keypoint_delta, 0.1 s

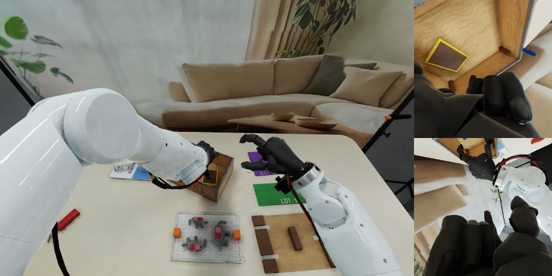R 109 420 366, -97 25 8, 4 43 -90, 54, tips -20 -119 200, -17 -184 196, -20 -127 109, -5 -129 101, 11 -125 93. L -21 622 474, 0 100 1, 10 -1 100, 84, tips -56 81 191, -50 179 194, -33 122 110, -15 126 104, -3 128 97. Camera 704, -1 70 72, 100 1 0

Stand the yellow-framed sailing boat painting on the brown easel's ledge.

R500500500500499504500502496t500500500m500500500r500500500l500500500 L501509500501499505500500496t501501500i501499500m500500500
